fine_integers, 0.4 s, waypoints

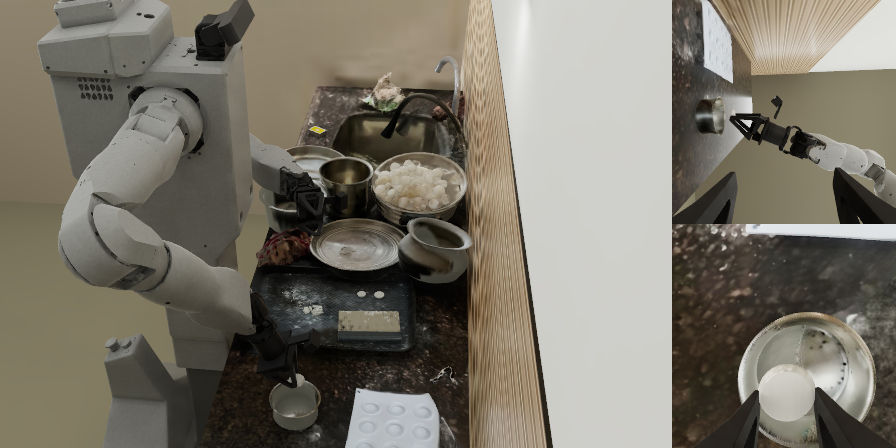R 299 -385 97, 41 6 -91, 2 -100 -5, 34. L 305 32 217, 35 -94 4, -1 4 100, 59. Camera 503 -1543 1299, -8 82 -56, 100 9 0
29949,-38540,9729,-30164,-50,-6479,3388,30499,3236,21726,15107,2732,2819,5852

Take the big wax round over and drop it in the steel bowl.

29828,-39286,8553,-30741,650,-5778,2110,30610,3345,21746,15106,2662,2833,6016
